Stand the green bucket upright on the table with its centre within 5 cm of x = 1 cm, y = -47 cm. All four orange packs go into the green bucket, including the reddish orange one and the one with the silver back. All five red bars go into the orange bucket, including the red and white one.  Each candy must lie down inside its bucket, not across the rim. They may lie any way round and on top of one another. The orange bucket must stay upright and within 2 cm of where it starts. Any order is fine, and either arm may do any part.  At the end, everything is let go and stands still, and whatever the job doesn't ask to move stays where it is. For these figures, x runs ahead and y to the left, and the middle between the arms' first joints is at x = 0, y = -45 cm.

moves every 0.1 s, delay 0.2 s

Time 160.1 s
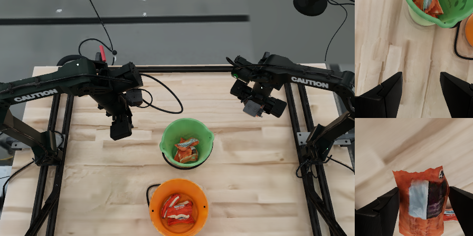C567 R566736358501600499418502558049 L466710335530595491517485402036

R469458481501512502490
R465461480502512506490
R461465478502512509490
R476481486501508506490
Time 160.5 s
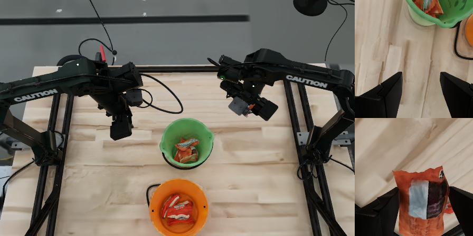C567 R553719350498600501429498571049 L466710335530595491517485402036

R492494495500503502490
hold
hold
hold
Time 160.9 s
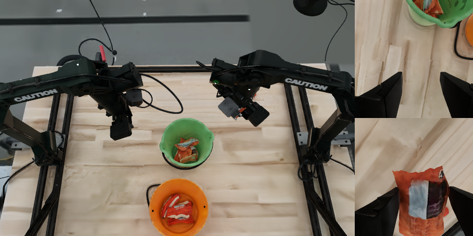C567 R546715347493600503435494575049 L466710335530595491517485402036

R487500493500503500490
R475499485500506501490
R468498481500508502490
R481498489500505501490
R480498489500505503490
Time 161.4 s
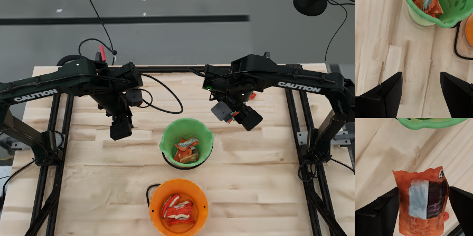C567 R538715342492600503440493579049 L466710335530595491517485402036

R473498485500507504490
R467499480499508504490
R481499488499505503490
R481499489499505503490
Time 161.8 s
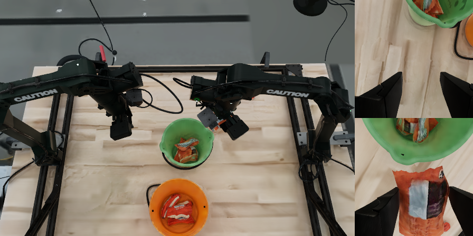C567 R528715336489599504447491584049 L466710335530595491517485402036

R473499485499507504490
R467498481498508506490
R480499489499505504490
R482507490498505501490
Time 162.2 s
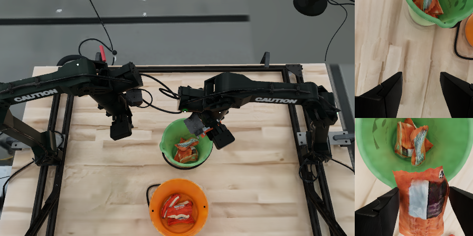C567 R519715330485599504455490588049 L466710335530595491517485402036

R478515487497507499490
R476517485497508500490
R486523491498508497490
R493530496498507494490
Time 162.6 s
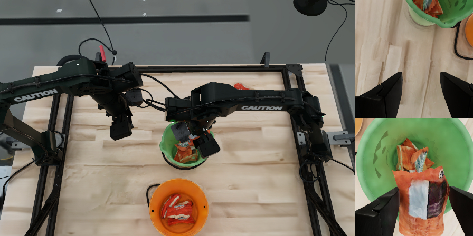C567 R511720325485599503463492592049 L466710335530595491517485402036

R496531498498506494490
R497523498499505496490
R499518500499504495490
R500516500499503495490
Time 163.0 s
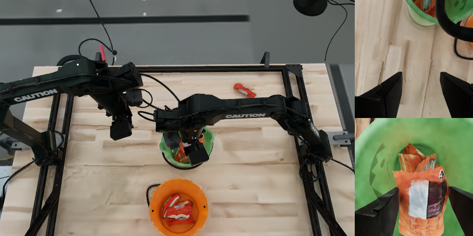C567 R509731324492600502470496595049 L466710335530595491517485402036

R500514500499503495490
R500511499500503496490
R500509500500502497490
R500507500
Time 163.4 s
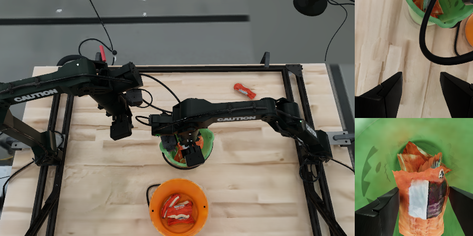C567 R509736324499600501474499596049 L466710335530595491517485402036

R500505500500501499490
R500505500500501498490
R499504500499501498490
R500504500
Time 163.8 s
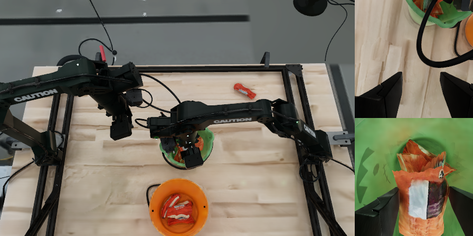C567 R509739324501600501475499597049 L466710335530595491517485402036

R500503500500501499490
R500503500
hold
hold
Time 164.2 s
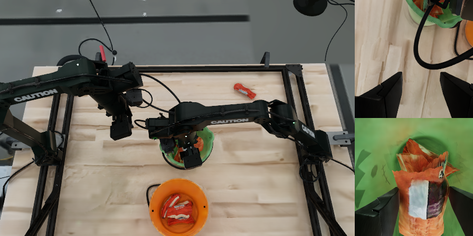C567 R509741324503600500476500597049 L466710335530595491517485402036

hold
hold
R500499500500500500514
R500500500500500500511
R500500500500500500509
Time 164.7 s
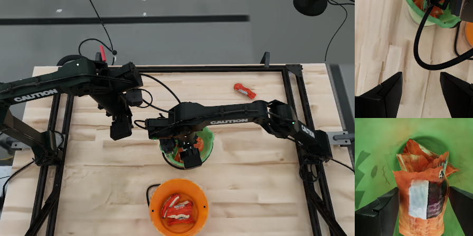C567 R509740324503600500476500597049 L466710335530595491517485402036

hold
hold
hold
R501477502500504505500
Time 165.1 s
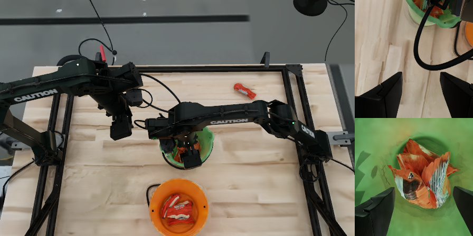C567 R509740324503600500476500597058 L466710335530595491517485402036

R503454503501508510500
R512446512501511511500
R521451520501512509500
R526469524501511505500
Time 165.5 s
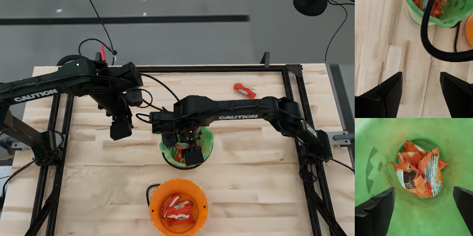C567 R510726325493600502485497599058 L466710335530595491517485402036

R527483524501509503500
R527491524501508501500
R517494515501505501500
R517497515501505502500
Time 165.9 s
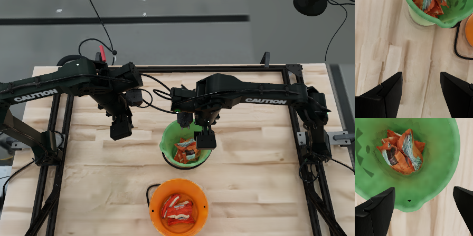C567 R520717335488599504499496600058 L466710335530595491517485402036

R522500519500506504500
R527500526500508505500
R518500516501505503500
R518502515501505503500
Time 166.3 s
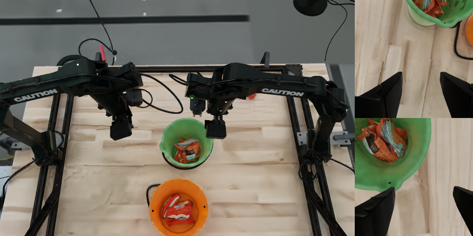C567 R529716343484599506508495600058 L466710335530595491517485402036

R522505519501506504500
R527506526501508505500
R517504516501505504500
R517507514500505504500
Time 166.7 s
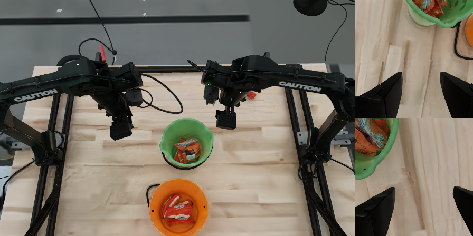C567 R537718351480598509517494598058 L466710335530595491517485402036

R521512518500506504500
R525515523501508505500
R516509515501504503500
R515512514501504503500
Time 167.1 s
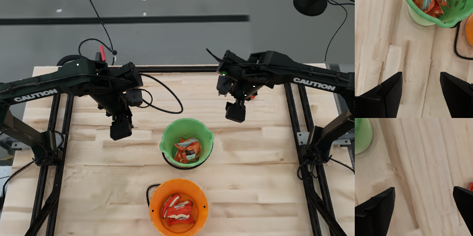C567 R545722358475596512526495596058 L466710335530595491517485402036

R518517516501506505500
R522522519501508505500
R514514512501505503500
R513515512501505503500
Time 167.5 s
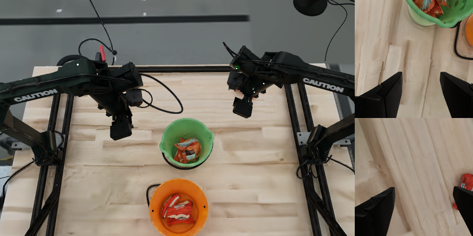C567 R552728364471594515535496594058 L466710335530595491517485402036

R516521515501506505500
R520526519501508505500
R513516511500505503500
R512515511500505504500
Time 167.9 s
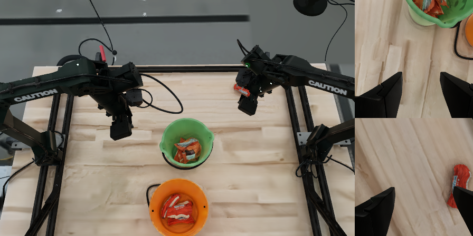C567 R559736370467593519543497590058 L466710335530595491517485402036

R516520515501506505500
R519525517501507504500
R513517511501505503500
R510513509501503503500
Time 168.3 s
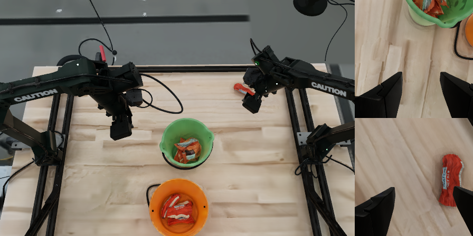C567 R565744376464590523551499586058 L466710335530595491517485402036

R510512509501503502500
R510512509500503502500
R507510507
R505508506500502502500
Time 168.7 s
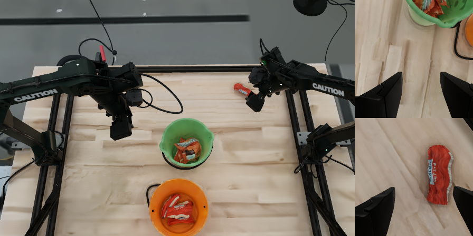C567 R569749379462589525555500583058 L466710335530595491517485402036

R504507504
R504505503
R504504503500501501500
R503504502
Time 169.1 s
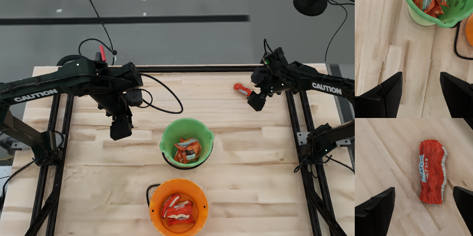C567 R571751381461589526557501582058 L466710335530595491517485402036

R502504502
R502503502501501500500
R502503502
R502502501
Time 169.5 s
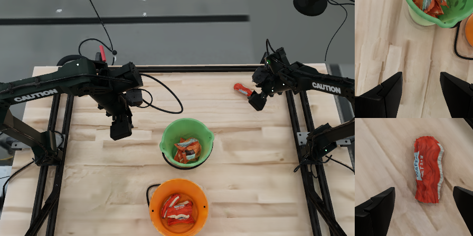C567 R572753382461588526558501582058 L466710335530595491517485402036

hold
hold
hold
R498501501
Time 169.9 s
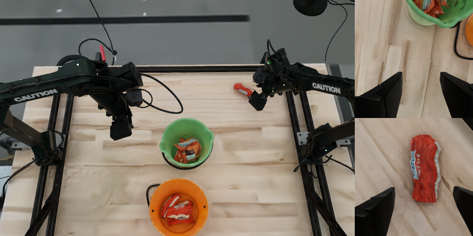C567 R572753382461588527558501581058 L466710335530595491517485402036

R497503502
R497503503
R498502504
R498502503
R497502504
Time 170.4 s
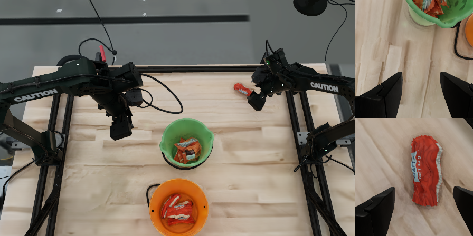C567 R571755383461588527558501582058 L466710335530595491517485402036

R497503503
R497502503
R498502503
R498502503
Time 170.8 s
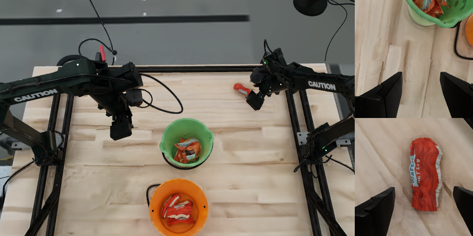C567 R570756384461588527558501582058 L466710335530595491517485402036

R497503504
R497503503
R498503503
R498502503
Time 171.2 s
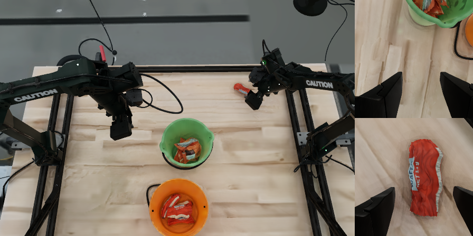C567 R570757385461588527558501582058 L466710335530595491517485402036

R498503503
R498502503
R498503503
R498504502
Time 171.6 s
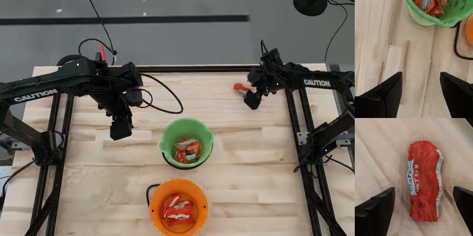C567 R569758386461588527558501582058 L466710335530595491517485402036

R498505502
R499504501
R500504501
R500504501
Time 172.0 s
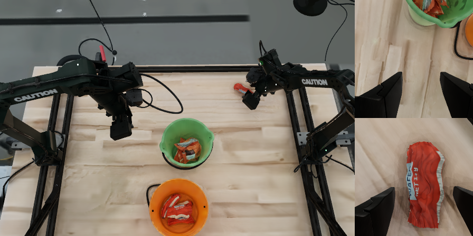C567 R568760387461588527558501582058 L466710335530595491517485402036

R500504501
R500504501
R500504500
R499504501
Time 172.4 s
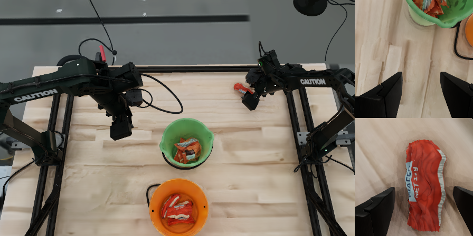C567 R568762387461588527558501582058 L466710335530595491517485402036

R500505500
R500505500
R501504499
R500500500500500500500
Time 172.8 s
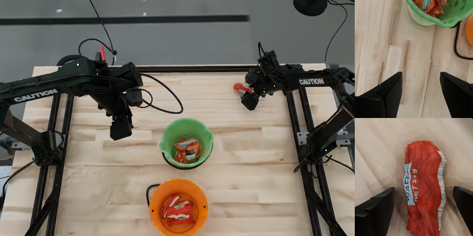C567 R568762387460587528558500582058 L466710335530595491517485402036

R500500500
R500500499
hold
hold
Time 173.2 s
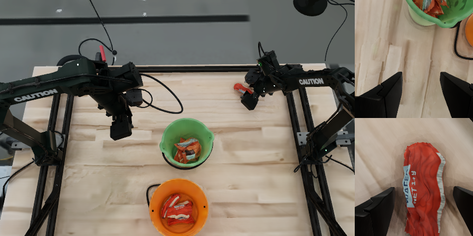C567 R567762388460587528558500582058 L466710335530595491517485402036

R500501500500500500460
R500501500500500500460
R501501499500500500460
R501500499500500500467
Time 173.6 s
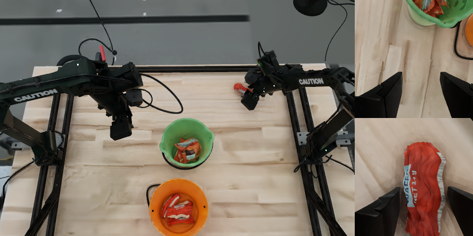C567 R567762388460587528558500582033 L466710335530595491517485402036

R501500499500500500467
R500501500500500500467
hold
hold
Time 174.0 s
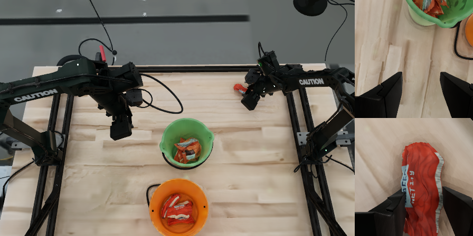C567 R568762387460587529558500582033 L466710335530595491517485402036

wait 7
R499477494499497499490
R497454488499495498490
R495441486500492497490
R495442487500491497490
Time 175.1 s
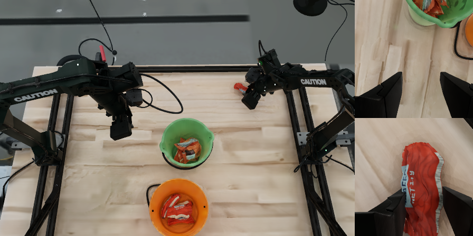C567 R567755385461589525555500584033 L466710335530595491517485402036

R495443485501490497490
R494444481500490497490
R491451471500490497490
R489458463500491497490
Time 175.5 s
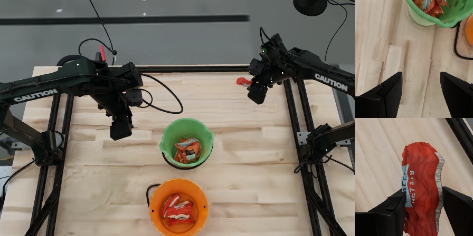C567 R565732379462590520543498590033 L466710335530595491517485402036

R493477476500495499490
R497491493
hold
hold
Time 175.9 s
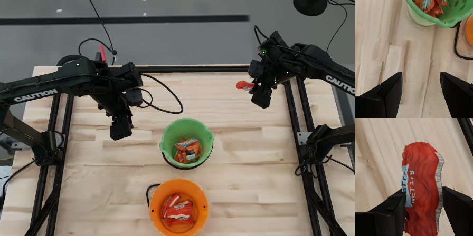C567 R563721369463591517536498593033 L466710335530595491517485402036

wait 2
R496496486501497499490
R491493472500495499490
R489493464500494498490
R493495477500496499490
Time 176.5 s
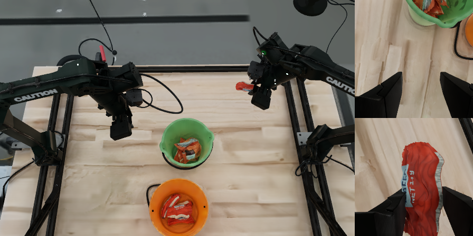C567 R561720364463591516532497595033 L466710335530595491517485402036

R493495477500496499490
R491494471500495498490
R488493464500494498490
R493495477500497499490
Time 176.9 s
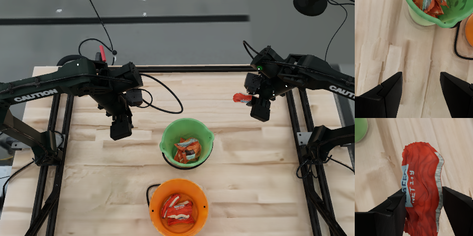C567 R557718353464592513525496597033 L466710335530595491517485402036

R492495477500497499490
R490494472500495498490
R487492466500494498490
R492495478500497499490
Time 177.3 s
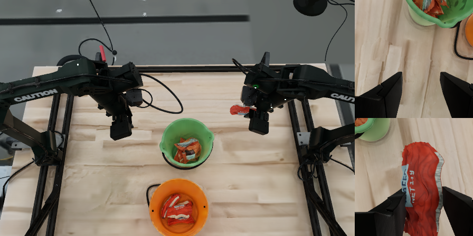C567 R554716341465593511519496598033 L466710335530595491517485402036

R491496477500496498490
R488496472499495498490
R486495466499494498490
R491496478500497499490
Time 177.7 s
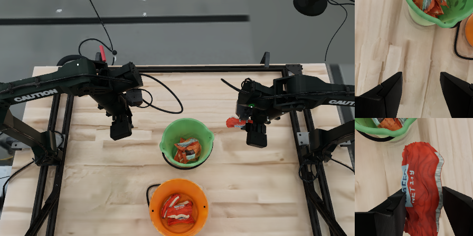C567 R550714330467594508511495599033 L466710335530595491517485402036

R489496477500496499490
R486497473500495498490
R483497467500494498490
R489498478500496498490
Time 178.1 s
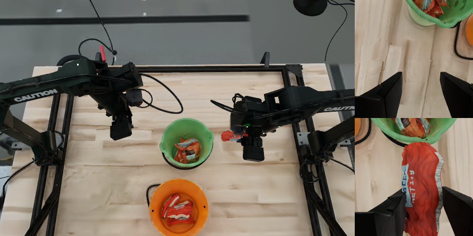C567 R545712320469595506505495600033 L466710335530595491517485402036

R487498478500496498490
R484498474500495498490
R481498468499494498490
R487499479500496499490
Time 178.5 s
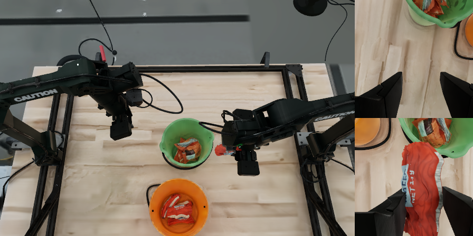C567 R539711309471596504498495600033 L466710335530595491517485402036

R485502480500496499490
R480502476500495498490
R477503470499494498490
R485502481500497499490
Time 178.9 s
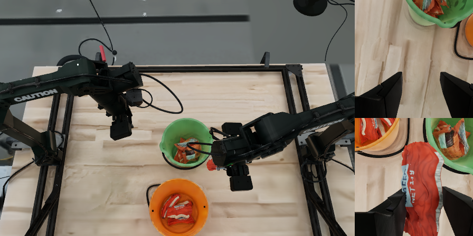C567 R532712300473596502491495599033 L466710335530595491517485402036

R484507483500496499490
R479511480500495498490
R474514476499494497490
R483508483499496499490
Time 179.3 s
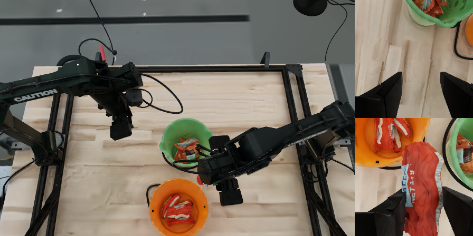C567 R525715292475597501485496599033 L466710335530595491517485402036

R484513486500496499490
R481519485500495498490
R477523482500494498490
R484515487500496499490
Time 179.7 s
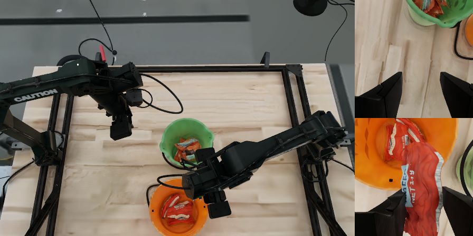C567 R517721285478597498478497598033 L466710335530595491517485402036

R486517489500496499490
R483523488499495498490
R481527487500494498490
R487519490500496499490
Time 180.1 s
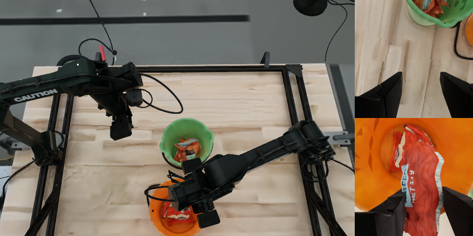C567 R510729280480598497472498596033 L466710335530595491517485402036

R489515492500497499490
R490515493499497499490
R490515493500497499490
R493511494
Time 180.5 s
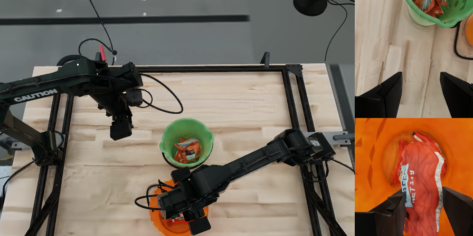C567 R506737276482598495467499594033 L466710335530595491517485402036

R494508496500498499490
R495507497
R496506497
R497505498
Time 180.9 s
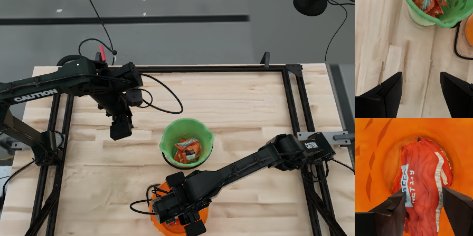C567 R503741275484599495464499593033 L466710335530595491517485402036

R497504498499499500490
R498504498
R497503498
R497504498
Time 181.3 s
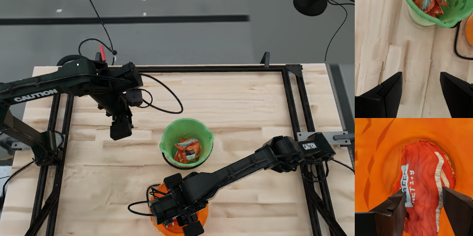C567 R502743274484599494463500593033 L466710335530595491517485402036

R498503499
hold
hold
hold
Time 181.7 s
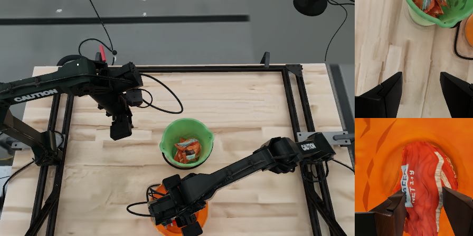C567 R501744273484599494463500593033 L466710335530595491517485402036

hold
hold
R500500500500499500514
R501499500500499500511
R500500500500500500510
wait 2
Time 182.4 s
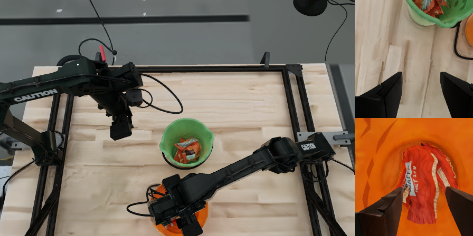C567 R501744273484599494463500593043 L466710335530595491517485402036

hold
R500487500498500505500
R499473499496500511500
R499458499495500512500
